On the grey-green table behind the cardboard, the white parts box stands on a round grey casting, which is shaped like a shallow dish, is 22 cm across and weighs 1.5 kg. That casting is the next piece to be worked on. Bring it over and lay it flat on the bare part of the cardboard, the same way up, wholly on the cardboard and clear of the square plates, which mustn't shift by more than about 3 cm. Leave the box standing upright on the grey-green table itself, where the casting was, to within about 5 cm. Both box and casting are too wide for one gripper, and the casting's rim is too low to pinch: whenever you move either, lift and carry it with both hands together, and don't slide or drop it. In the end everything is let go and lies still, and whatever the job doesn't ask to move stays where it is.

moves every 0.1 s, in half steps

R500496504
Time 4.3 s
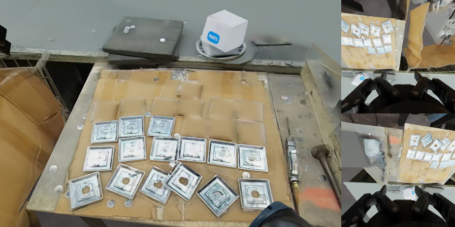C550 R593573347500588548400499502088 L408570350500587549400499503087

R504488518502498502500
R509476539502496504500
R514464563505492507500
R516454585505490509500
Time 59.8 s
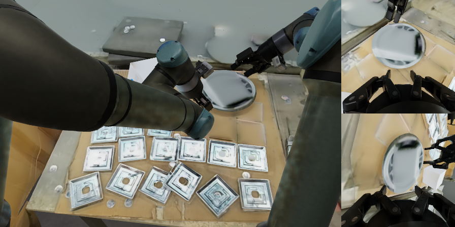C550 R559661436434575506426437476088 L524667399536590524557500418065

R509460505 L492464497
R504462503 L494464499
R504460503 L496464498
R504460502 L498464500
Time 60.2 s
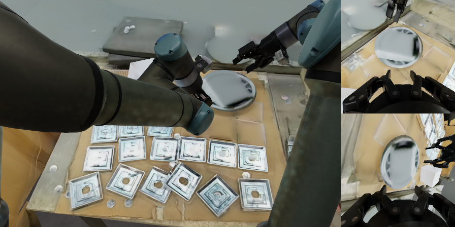C550 R560655436434575506426437476088 L523661399536590524557500418065

R504460502 L498462502
R504460502 L498462502
R502460502 L498462502
R502460502 L498462500
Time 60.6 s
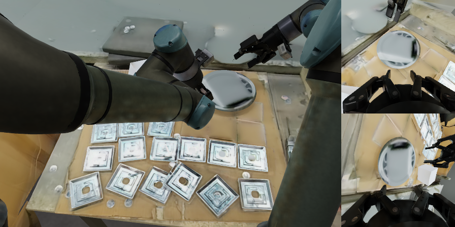C550 R560649436434575506426437476088 L523655399536590524557500418065

R504462502 L498464500
R504468502 L498472500
R504474502 L498476502
R502484500 L498486502
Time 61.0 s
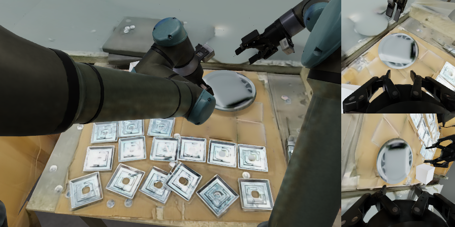C550 R561645436434575506426437476088 L523651398536590524557500418065

R502488500 L498490502
R502492500 L498496502
R502494500 L500496502
R502494500 L500496502
R502494500 L500496502
R502496500
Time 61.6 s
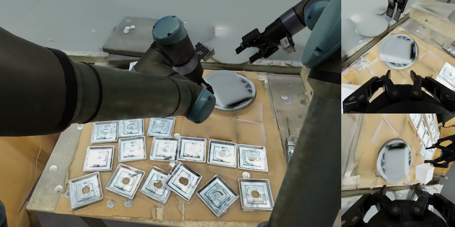C550 R561644436434575507426437476088 L523650399536590524557500418065

hold
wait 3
L485496506504500502500
L446484523511504507500
L393468545522508513500
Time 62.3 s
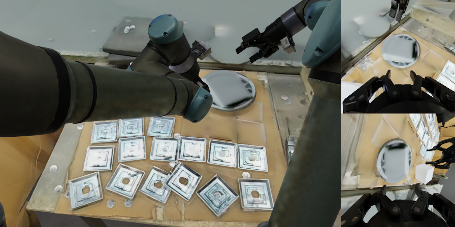C550 R561644436434575507426437476088 L517648401534590528555505417065

L342454561531514522500
L306448564536516528500
L287442556534516534500
L286444542531514537500
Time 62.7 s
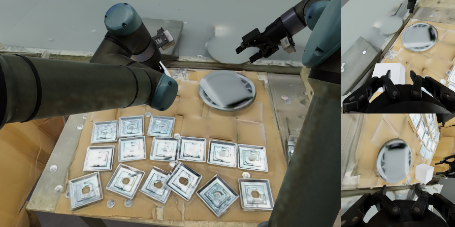C550 R561644436434575507426437476088 L483638412522587544544531416065

L304448528526512535500
L341460515520510530500
L398474506513506521500
L454490502505502509500
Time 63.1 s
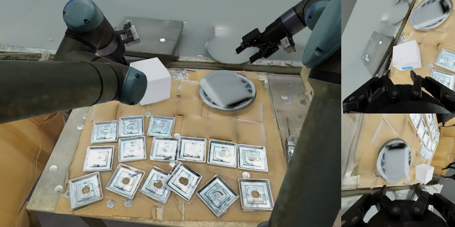C550 R561644436434575507426437476088 L457631415510584553532547418065

L488500499
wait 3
R494500503
R481502508504502498500
R460504515506504497500
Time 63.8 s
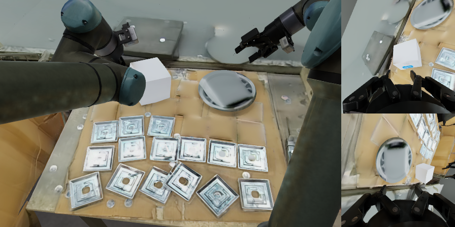C550 R560644437435575507426438476088 L456631415510584553532548418065

R434508522509504495500
R415506526511506495500
R396502527513508494500
R382498522515510494500
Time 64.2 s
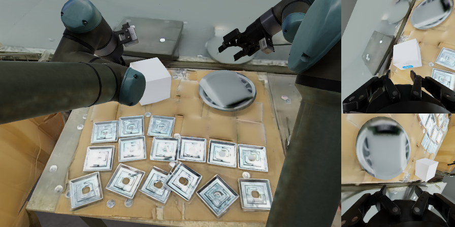C550 R544645442438577517422443474088 L456631415510584553532548418065

R369492518518510496500
R360486511518510500500
R355478503519510504500
R352474494519508508500
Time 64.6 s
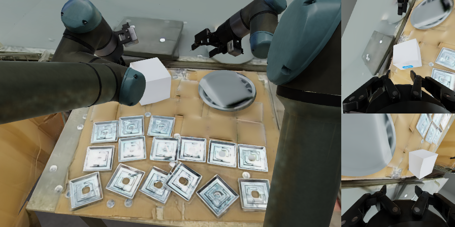C550 R518642444439574530421445473088 L456632415510584553532548418065

R355468481519508510500
R362466472517506510500
R373464467518506512500
R389466465516504512500
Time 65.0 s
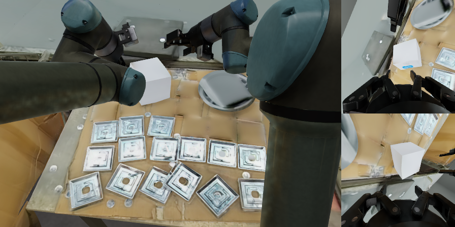C550 R494636439436565540423443470088 L456632415510584553532548418065

R411470464512504513500
R432476470507502509500
R457486481505502505500
R479494492
